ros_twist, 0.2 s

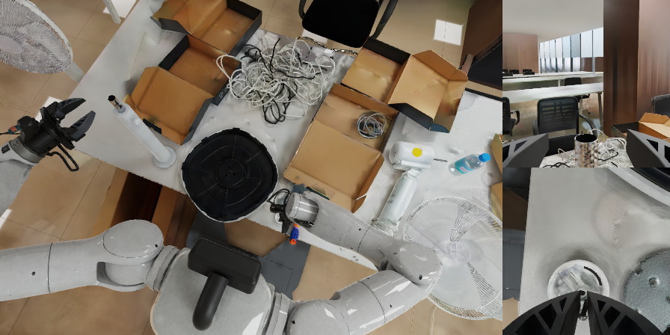R 280 -105 63, -2 17 -99, 99 11 0, 5. L 280 521 505, 89 -46 7, -46 -89 0, 59. Camera 100 -35 1120, 29 12 -95, 37 -93 0

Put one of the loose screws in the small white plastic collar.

right_twist: {linear: {x: -0.003, y: 0.014, z: -0.027}, angular: {x: 0.01, y: 0.01, z: -0.01}}
right_gripper: {position: 0.001}
left_twist: {linear: {x: 0.000, y: 0.000, z: 0.000}, angular: {x: 0.00, y: 0.00, z: 0.00}}
left_gripper: {position: 0.060}
